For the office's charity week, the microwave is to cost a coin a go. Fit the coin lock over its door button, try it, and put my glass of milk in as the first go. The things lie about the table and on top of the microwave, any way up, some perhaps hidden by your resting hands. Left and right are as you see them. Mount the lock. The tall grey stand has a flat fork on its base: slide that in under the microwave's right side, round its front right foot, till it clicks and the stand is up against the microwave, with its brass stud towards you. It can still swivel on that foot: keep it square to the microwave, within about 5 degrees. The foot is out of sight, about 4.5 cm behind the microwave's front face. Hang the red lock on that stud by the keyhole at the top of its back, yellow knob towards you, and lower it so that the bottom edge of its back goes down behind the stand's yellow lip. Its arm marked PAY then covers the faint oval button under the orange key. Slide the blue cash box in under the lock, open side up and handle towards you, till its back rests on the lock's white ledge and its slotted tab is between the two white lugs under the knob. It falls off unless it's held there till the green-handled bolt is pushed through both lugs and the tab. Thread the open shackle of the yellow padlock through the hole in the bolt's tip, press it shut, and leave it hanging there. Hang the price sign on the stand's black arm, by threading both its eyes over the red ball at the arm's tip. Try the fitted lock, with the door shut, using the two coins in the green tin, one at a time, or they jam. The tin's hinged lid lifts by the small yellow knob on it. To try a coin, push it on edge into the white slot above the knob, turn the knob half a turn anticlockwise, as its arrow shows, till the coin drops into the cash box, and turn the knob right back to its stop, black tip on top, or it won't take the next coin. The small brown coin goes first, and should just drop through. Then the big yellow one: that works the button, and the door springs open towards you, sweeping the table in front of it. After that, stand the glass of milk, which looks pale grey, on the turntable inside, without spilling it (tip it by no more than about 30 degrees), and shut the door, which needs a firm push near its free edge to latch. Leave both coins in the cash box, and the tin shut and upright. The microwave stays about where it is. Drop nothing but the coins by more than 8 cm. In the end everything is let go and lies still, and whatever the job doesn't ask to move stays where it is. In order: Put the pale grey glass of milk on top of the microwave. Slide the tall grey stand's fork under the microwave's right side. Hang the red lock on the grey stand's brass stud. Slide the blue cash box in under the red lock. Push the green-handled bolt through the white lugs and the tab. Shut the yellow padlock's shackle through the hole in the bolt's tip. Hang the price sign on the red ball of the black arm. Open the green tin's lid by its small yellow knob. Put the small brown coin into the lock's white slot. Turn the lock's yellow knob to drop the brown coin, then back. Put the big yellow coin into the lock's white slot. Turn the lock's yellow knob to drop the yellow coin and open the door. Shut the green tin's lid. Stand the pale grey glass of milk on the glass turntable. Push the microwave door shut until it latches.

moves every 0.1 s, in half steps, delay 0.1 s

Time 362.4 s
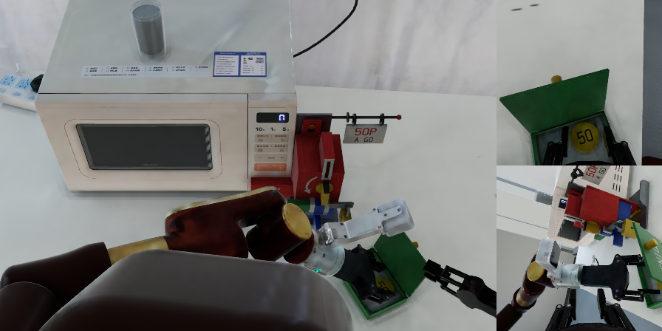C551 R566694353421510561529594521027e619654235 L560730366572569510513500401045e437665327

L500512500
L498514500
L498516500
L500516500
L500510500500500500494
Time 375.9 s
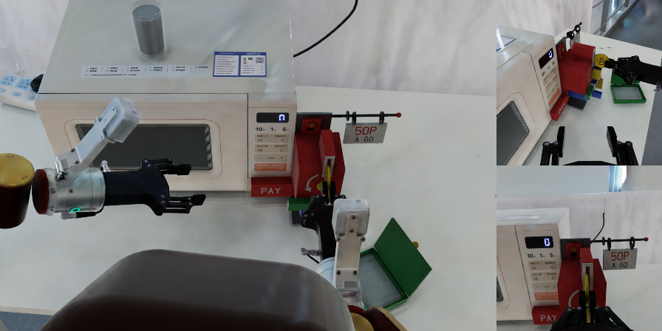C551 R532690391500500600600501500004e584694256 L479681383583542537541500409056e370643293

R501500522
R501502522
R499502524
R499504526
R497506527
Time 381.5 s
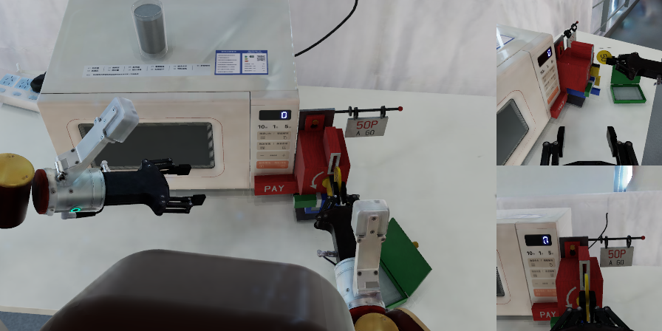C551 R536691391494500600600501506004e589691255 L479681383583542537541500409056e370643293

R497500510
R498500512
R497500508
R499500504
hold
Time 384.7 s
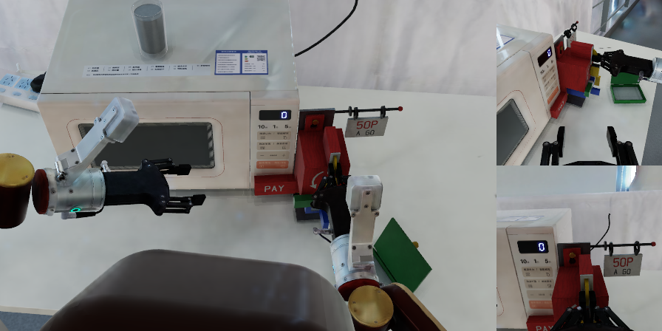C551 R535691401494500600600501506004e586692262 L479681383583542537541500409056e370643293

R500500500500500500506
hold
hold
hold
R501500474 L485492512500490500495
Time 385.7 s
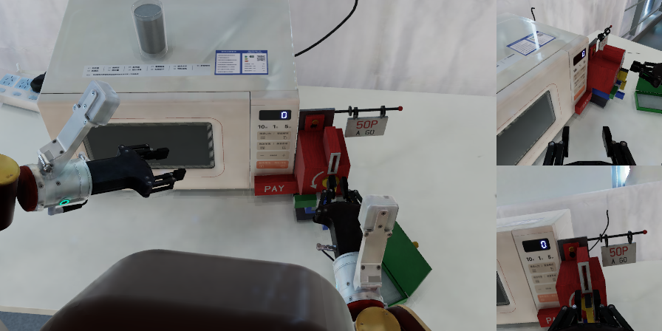C551 R536692393493499600599513507015e587692255 L470676390573542553559501419043e368640289

R501508494498500531506 L456472536500470500491
R499508494499500522500 L467474524500478500494
R501510494499500520506 L469472524500478500489
R501512494498500529505 L456468536500468500494
R503512494497500523500 L469472526502478500493
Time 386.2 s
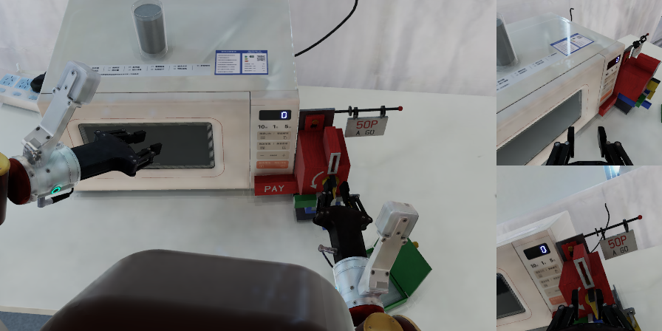C551 R536693392493499600593535507023e584693252 L460671398559543569576500435029e367638287

R501510494497500523507 L471474524502480500493
R501508494498500529507 L456472532500472498494
R501508494499502520505 L469472524500478498500
R503512494497502523506 L476478521500482500500
R501512492496500531505 L478480521500482500500
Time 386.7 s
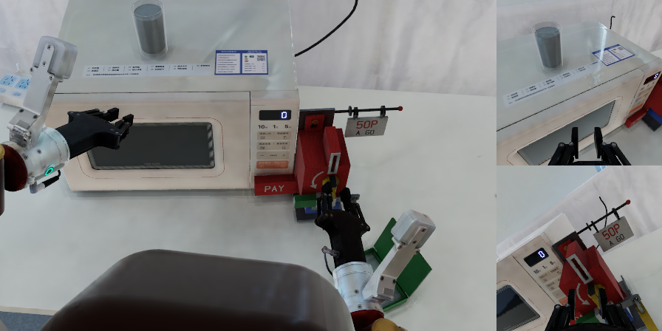C551 R536694391493499600584554506031e581695249 L451665405543542580588500453021e367637287

R503510494499500520500 L486484514502488500500
R503510494499500522507e478506483 L497492504
R501512494496500533506e471508479 L502496502
R503516492495502537510 L502498500
R503514492497502537507 L502498500
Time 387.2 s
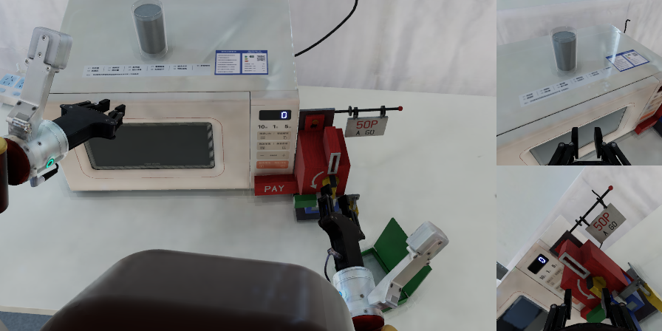C551 R536696390492499600566575506041e576696245 L448663407537542583591501459021e367638288

R503514492496500535509 L502498500
R503514492496500535506 L502498500
R503514492496502535509
R501516490497502537507
R501514490497500537500
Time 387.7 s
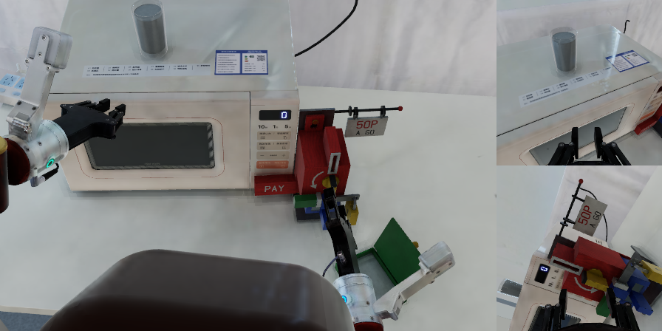C551 R536698388493499600538592504054e570697242 L448663407537542583591501459021e367638288

R503516492496500535500
R503514492496500535500
R501516492496500535500
R503512492496500529500
R503512494497500525500
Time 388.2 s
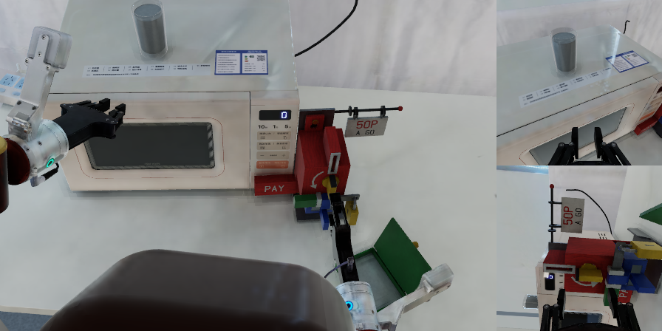C551 R536701387492499600507600501056e565698238 L448663407537542583591501459021e367638288

R501504496500502512500
R500506498
R500504498
R498504498
R498504498
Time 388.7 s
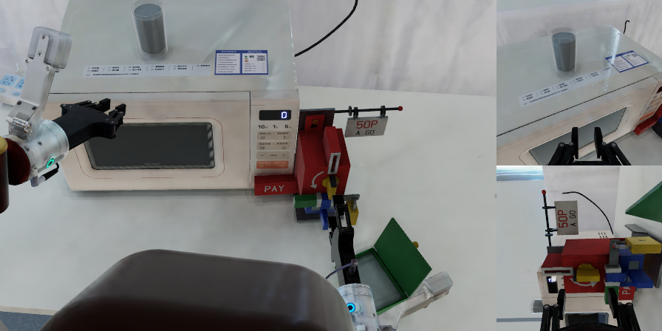C551 R536702386493499600499600501056e563698237 L448663407537542583591501459021e367638288

R500504498
R500504498
R500504498
R500504498
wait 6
R498500514
R497500527
R497494537
R498494534
R499494524e514502528
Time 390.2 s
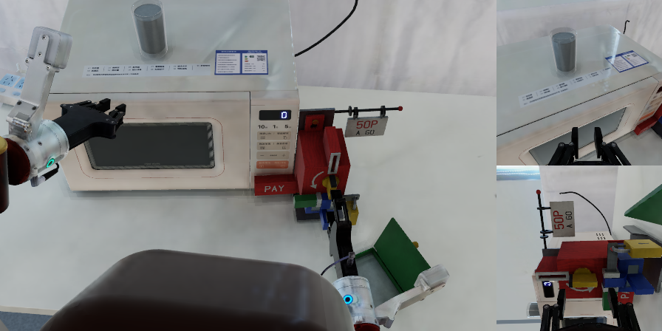C551 R536703390493500600499600500056e562699241 L448663407537542583591501459021e367638288

R499494520e517500524
R497494521
R499494520
R500496514
R499496508500498500460
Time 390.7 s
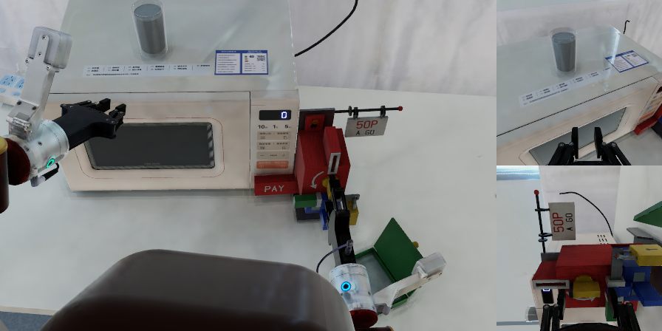C551 R536702395493499600499600500056e564699246 L448663407537542583591501459021e367638288

R499498504500498500460
R500498502500500500460
R500502502500500500460
R500502502500500500460
R500502502500500500460
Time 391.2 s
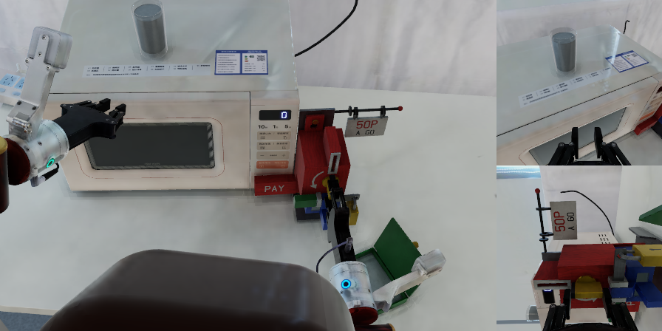C551 R535702396492499600499600501042e564699247 L448663407537542583591501459021e367638288

R498502498500504500490
R494502497498506500490
R489502495498506502490
R489502493500506502490e500500502
R491502495e506500503
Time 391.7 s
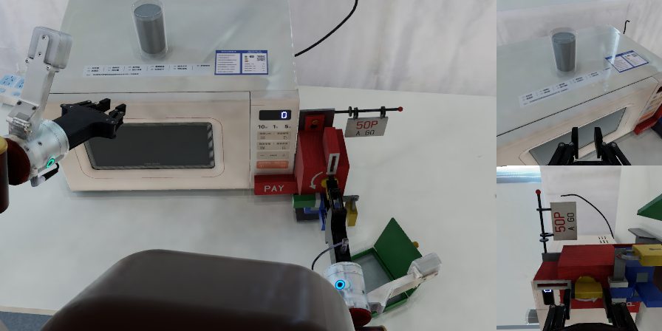C551 R535702395497499600499600501042e562699247 L448663407537542583591501459021e367638288

R494502499
R494502499
R494502499
R496502501
R496502501
R496502501
R496502499
R496502499
R496502501
R496502501
R496502499
R496502499
R496502499499500474490
R496502499500500450490
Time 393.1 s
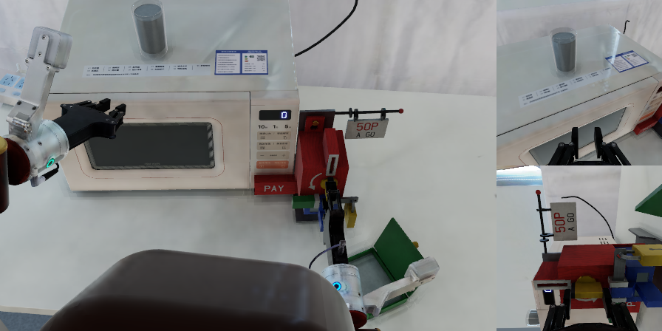C551 R534702395498499600503600501042e564699248 L448663407537542583591501459021e367638288

R496500501501500441490
R496500501501500441490
R498500500501498441490
R498500500501498441490
R498500502500500439490
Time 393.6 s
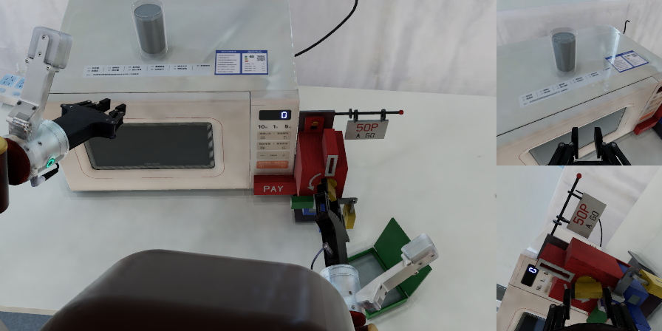C551 R534702394498500600553585502042e573698251 L448663407537542583591501459021e367638288

R498498502502500439490
R498498502503500441490
R498498502501500441490e520492514
R498498502501500441490
R498498500501500441490
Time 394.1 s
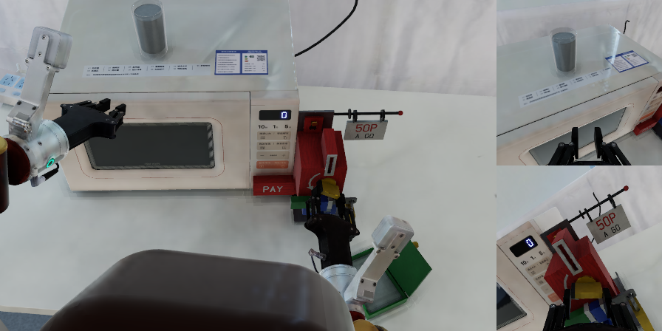C551 R534702394498500600590544502042e580695256 L448663407537542583591501459021e367638288

R498498500500500439490
R496498501501498441490
R496498502503498441490
R496498502503498441490
R496498502500500439490
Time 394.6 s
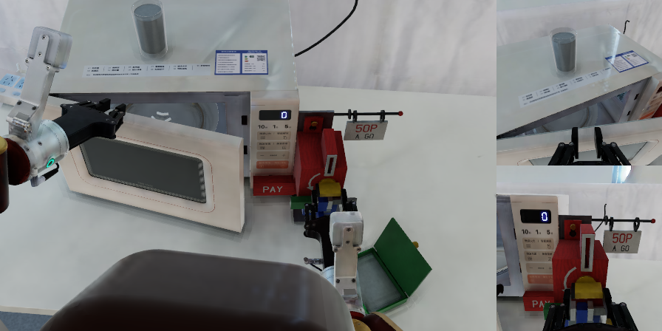C551 R534702394499499600599490501042e586692260 L448663407537542583591501459021e367638288

R496498501500500439490e514490516
R494498501501498441490e512490517
R494498501501498441490
R494498501501498441490
R492500501501498441490
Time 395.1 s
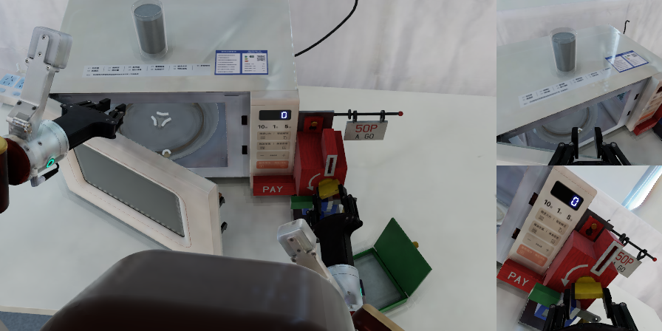C551 R534702394499499600582443500042e590689265 L448663407537542583591501459021e367638288

R492500501501498441490
R492500501501498441490
R492500501501498441490
R492500501501498441490
R494500501501498441490
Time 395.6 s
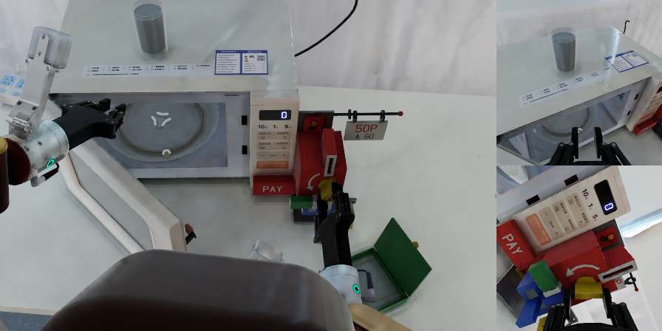C551 R534702394499499600535406499042e595684272 L448663407537542583591501459021e367638288

R494500501501498441490
R494502501500498466490
R492502503499498492490
R494502503
R494502501
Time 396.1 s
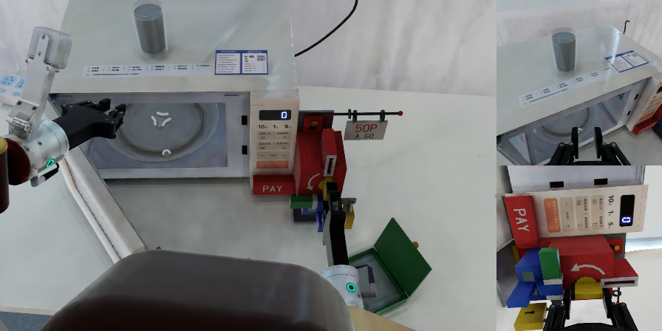C551 R534702394499498600504400498042e598680278 L448663407537542583591501459021e367638288

R494502501497498539490
R494502501496498577490
R494502497497498591490e463550434
R494502497497498591490e460546437
R494502497498500593490
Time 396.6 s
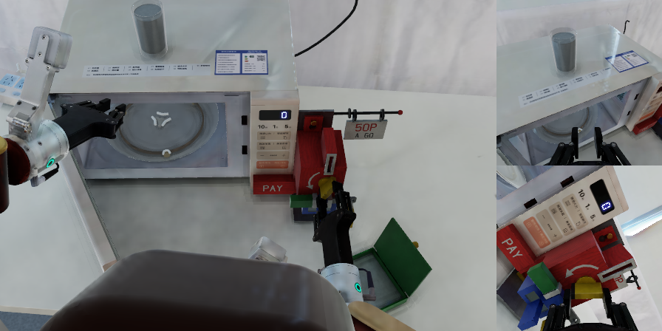C551 R534702395498499600545411500042e595685271 L448663407537542583591501459021e367638288

R496502497497500591490
R496502497497498591490
R496500497497498591490
R496500497497498589490
R496500497499498589490
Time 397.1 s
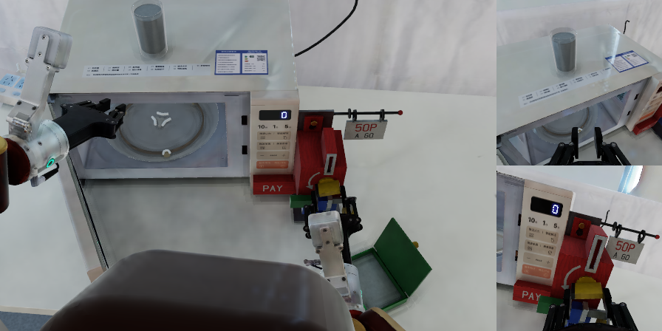C551 R534702395498500600598482502042e584693259 L448663407537542583591501459021e367638288

R496500499499500587490
R498500498497500587490
R498500498497498589490e443518465
R498500496499500589490e441516465
R498500496499500589490
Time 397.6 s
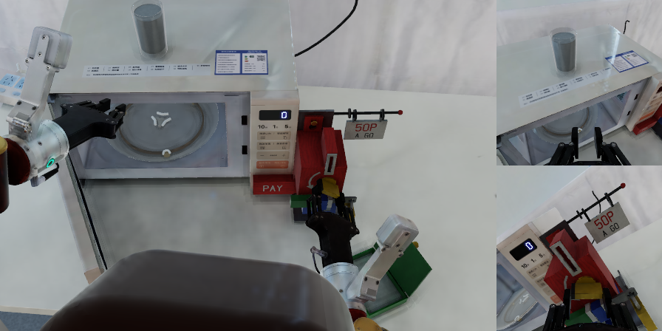C551 R534702395497500600580560502042e573697252 L448663407537542583591501459021e367638288

R500500498499500587490
R500500498497500587490
R500500498497500589490
R500500498498500567490
R500502498498500547490
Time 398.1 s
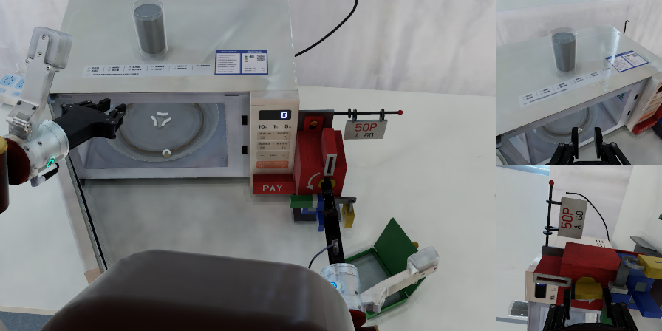C551 R534702395497499600518598501042e562699247 L448663407537542583591501459021e367638288

R502502498499500524515e498500498
R502502498499500506515e510500501
R500502500500500500514
R502494502502502500505
R502494502
